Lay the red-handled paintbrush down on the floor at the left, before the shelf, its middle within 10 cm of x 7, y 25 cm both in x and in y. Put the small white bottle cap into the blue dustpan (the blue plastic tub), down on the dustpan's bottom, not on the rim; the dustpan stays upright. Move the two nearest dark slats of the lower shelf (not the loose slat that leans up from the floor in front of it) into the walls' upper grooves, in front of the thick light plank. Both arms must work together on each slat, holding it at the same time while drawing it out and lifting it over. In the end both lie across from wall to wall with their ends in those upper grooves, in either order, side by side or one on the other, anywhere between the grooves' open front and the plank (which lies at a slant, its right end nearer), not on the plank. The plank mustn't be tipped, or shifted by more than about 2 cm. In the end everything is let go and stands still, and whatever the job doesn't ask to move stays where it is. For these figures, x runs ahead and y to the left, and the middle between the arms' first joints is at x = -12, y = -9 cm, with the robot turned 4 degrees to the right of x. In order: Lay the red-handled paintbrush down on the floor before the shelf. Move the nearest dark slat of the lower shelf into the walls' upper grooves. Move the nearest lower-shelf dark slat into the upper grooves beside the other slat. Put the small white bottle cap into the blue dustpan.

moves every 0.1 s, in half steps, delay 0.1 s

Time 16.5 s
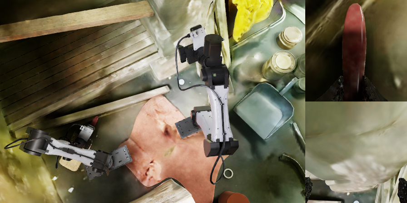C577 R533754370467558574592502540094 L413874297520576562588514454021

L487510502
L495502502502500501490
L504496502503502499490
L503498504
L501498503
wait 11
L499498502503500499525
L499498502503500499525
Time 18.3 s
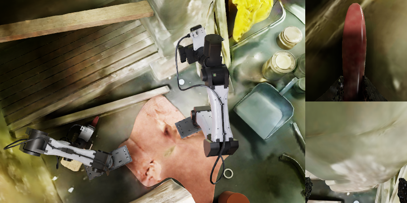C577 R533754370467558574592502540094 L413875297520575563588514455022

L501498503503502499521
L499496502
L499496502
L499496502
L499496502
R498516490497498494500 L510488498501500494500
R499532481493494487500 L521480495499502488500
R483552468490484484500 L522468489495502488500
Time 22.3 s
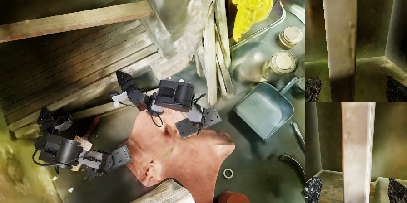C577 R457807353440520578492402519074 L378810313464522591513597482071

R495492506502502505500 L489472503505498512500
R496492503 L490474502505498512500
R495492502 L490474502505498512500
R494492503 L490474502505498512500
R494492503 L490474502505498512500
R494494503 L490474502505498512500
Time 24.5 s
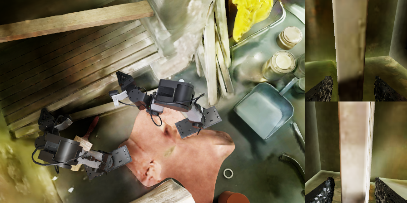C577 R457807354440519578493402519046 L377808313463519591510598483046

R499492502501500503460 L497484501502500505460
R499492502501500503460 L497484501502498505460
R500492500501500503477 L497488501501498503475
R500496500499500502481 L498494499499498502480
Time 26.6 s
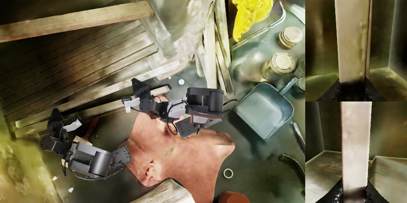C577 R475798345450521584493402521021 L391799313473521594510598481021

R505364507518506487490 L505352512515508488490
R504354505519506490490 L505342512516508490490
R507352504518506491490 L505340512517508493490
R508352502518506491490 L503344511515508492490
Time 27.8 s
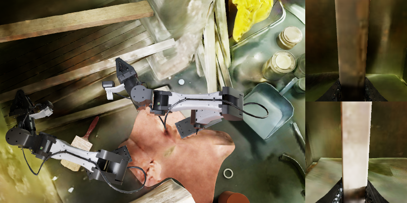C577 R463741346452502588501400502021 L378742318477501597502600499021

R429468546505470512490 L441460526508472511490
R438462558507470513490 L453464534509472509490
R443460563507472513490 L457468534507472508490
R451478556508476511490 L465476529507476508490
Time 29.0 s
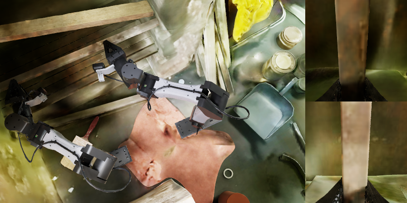C577 R451745365444500583502400501021 L370746329467499594501600501021

L497494494
L497494494
L497494494
L497494494
L498494495
L498494495
L498494495
L498494495
L498496495
L498496495
L498496495
L498496495
R498498499499498502540 L498496495501496503540
R498498499499498502540 L498496495501496503540
R500498500499498502540 L497496496501498503540
R500496500502500501512 L502502501500502500512
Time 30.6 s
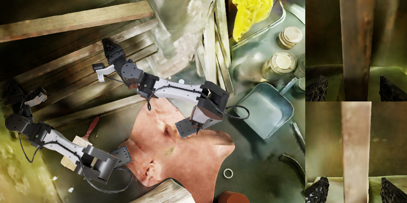C577 R451745365443500582503400502061 L369745328464499593500600501060

R502496501503500499506 L504504502498504499506
R502496501 L505504503
R502496501 L505504503498506499500
R504496502 L505506503498506499500
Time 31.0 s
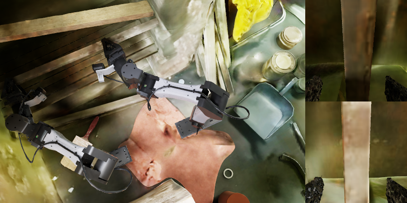C577 R451746365442500581503400503070 L368745328463498593499600501069

R515500497501506498500 L520512497497512496500
R529502492502510496500 L532520490496516491500
R542508479500512496500 L549526471496520491500
R554510465499514497500 L556528457496522491500
R560504441499510506500 L560526432496518495500
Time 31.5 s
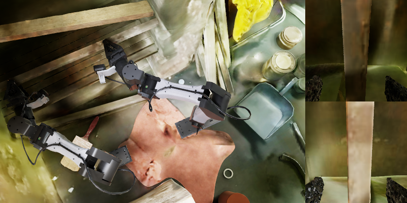C577 R453746363442501582502400503070 L371746324464499593500600501069

R564496425501508516500 L562522420495516502500
R539550439494498511500 L546558429490510506500
R512598459490492506500 L528596451487508507500
R503634490487496502500 L507642479484504501500
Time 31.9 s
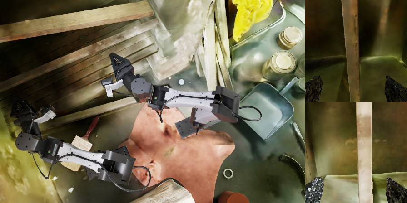C577 R458751350439502579505400506070 L377749311461500592496600499069

R502646501486498502500 L492652489481498501500
R502640505486498502506 L490646497484500505506
R502626505487498507506 L491642500485500508506
R503616508491498509500 L494632503486502509500
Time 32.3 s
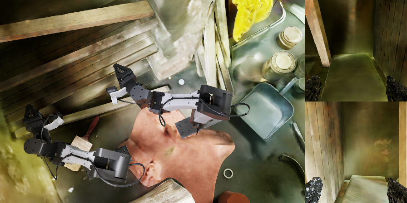C577 R459778349438514577498401516074 L377776308459512591503599488072

R503614508492500507500 L495622506489504508500
R496588512499498506500 L494594508495502509500
R485562515504498509500 L494574512503502508500
R482542527510498507500 L486548527507502508500
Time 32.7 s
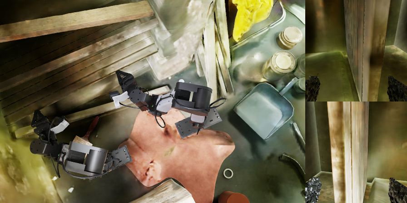C577 R458800350438522575493403523075 L376799307457522588509598480074

R480536535509498505500 L475534539510504507500
R471510546512500504500 L475512552512504506500
R463486553514500507500 L472496562512506506500
R463474549516500508500 L474480563514506507500
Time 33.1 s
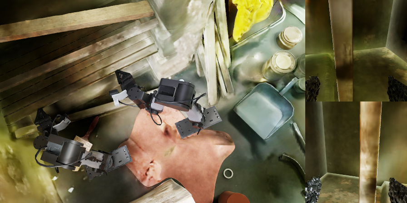C577 R455809355438524575492403524075 L374809313457523587511597480074

R473480542515500506500 L480482555513508505500
R485490528513502500500 L489492539509506500500
R492492520512502499500 L494498529507508499500
R501492512508504497500 L504502518506510497500
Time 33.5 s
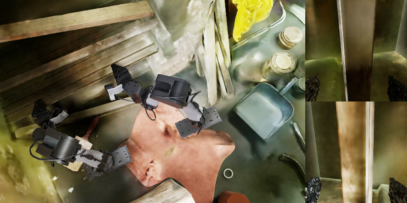C577 R451807361438519576495402521075 L371807320458518589507598483074

R509494509508506497500 L512506511505512496500
R511496508506506497500 L515506510505512496500
R511496508506506497500 L513506509505512496500
R510496507506506497500 L513506509505510496500
R510496507506506497500 L513506509505510496500
R510496507506506497500 L513506509505510496500
R510496507506504497500 L513506509505510496500
R510496507506504497500 L513506509505510496500
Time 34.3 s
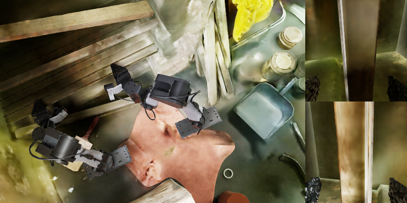C577 R451807361438519576495402521075 L370807320458518589507598483074

R510496507506504497500 L513504509503510495500
R510496507506506497500 L511502508504510497500
R511496508506506497500 L508498506503508499500
R510496507506504497500 L506498505503506499500
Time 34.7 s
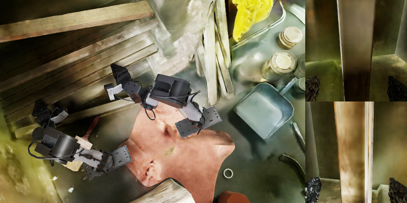C577 R451807361438519576495402521075 L371808321460518590508598484074

R510496507506504497500 L504498505
R510496507506504497500 L503498504
R510496507506504497500 L503498504
R510496507506504497500 L503500504
R508496506506504497500 L503500504
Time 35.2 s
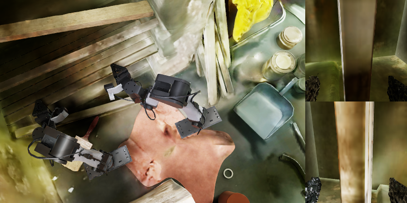C577 R451807361438519576495402520075 L372807321461518590508598484074

R507496504505504498500 L503500504
R505496503 L503500504
R505496503 L503500504
R505498503
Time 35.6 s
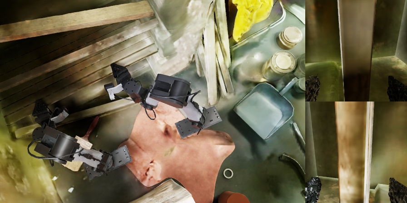C577 R451807362439519577493402519075 L372808321461518590508598484074

R505498503
R505498503 L499496502
R505498503 L497496501
R505498503 L497496501
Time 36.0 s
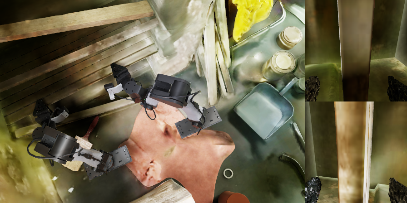C577 R451807362439518577493402518075 L372808321463518591508598484074

R504500500
R504500500
R504502500
R504502500
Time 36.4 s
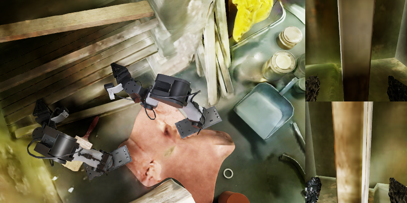C577 R451806362439518577494402518075 L372808321463517591508598485074

hold
R504502500
R504502500
R504502500500502500460 L498500499500500500460
R504502500500502500460 L498500499500500500460
R503504499500502500460 L500500500500500500460
R503502499500502500465 L501500498498500499464
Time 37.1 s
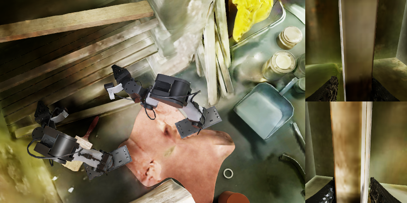C577 R451806362439518577494402518031 L372807322463517591508599485031

R503502499500500500474 L501500498498500499473
R503504499499502502480 L501500498499500502480
R503502499499502502481 L501500498499500502480
R503504499499502502481 L501500498499500502480
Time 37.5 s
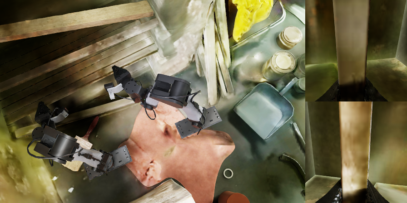C577 R451806362439518578493402517021 L372807322463517591509598485021

R513498498499508502490 L513498498498506499490
R522492498499514502490 L525496495497510496490
R534492486497518501490 L535496489497516496490
R548492478497524501490 L544494485497520496490
R559494456496528500490 L551498472497524496490
R564498446495530497490 L554498465497526496490
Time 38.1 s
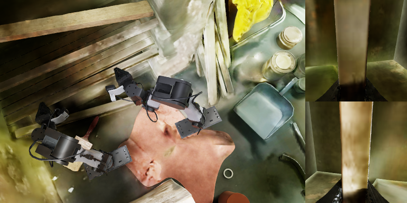C577 R454806359442518579493402518021 L374807320466519592510598484021

R564498438495530497490 L553496460497524496490
R562496438496528498490 L549494458497520496490
R553486446495518504490 L538484466499510502490
R548476455496510512490 L529478475501498507490
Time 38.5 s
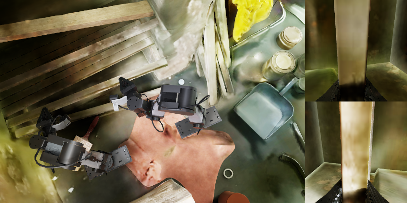C577 R461806347448520583494402520021 L378807314472520594509598481021

R557494482496502498490 L548496494497496496490
R562512498497496489490 L561512505495494488490
R553496512498498486490 L550498512495494484490
R536478514499500484490 L536482514496496482490
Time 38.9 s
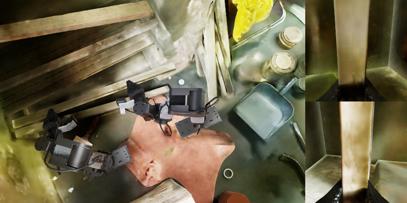C577 R470805344450521584494402521021 L386806313475521594509598480021

R522444509507504483490 L526446507501500480490
R521424507510508480490 L528424503507506479490
R514396503515506483490 L518394500510504480490
R508374502517506484490 L512372499513504484490
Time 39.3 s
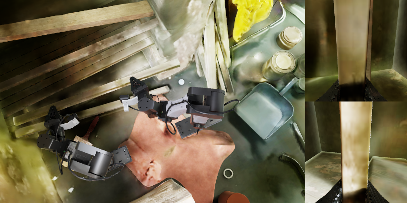C577 R473795346450520584494402520021 L389796315474520595508598482021

R509360500518506487490 L510358498514504487490
R507356499518506487490 L510354498515504488490
R505356498517506489490 L511356497514504490490
R505354498517504489490 L510354494514502490490
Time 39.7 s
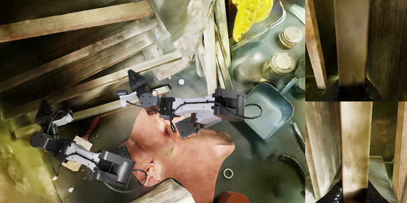C577 R473771346450511586498401512021 L389772315474511596505599490021

R503354499515506492490 L509350496516506495490
R501352498515508497490 L508346497516508499490
R468374488512500504490 L483370489515506506490
R438392477510492512490 L459390483511504513490
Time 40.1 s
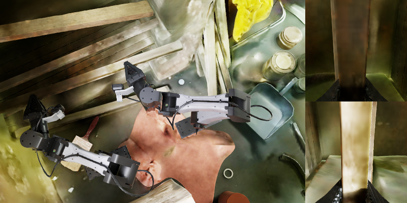C577 R471747346450503586501400504021 L387748315474503597502600497021

R415438485506484510490 L432438487508492511490
R407464497504476509490 L417466495506480510490
R424474526504476509490 L438488511505476507490
R431472545506472510490 L451496520504474505490
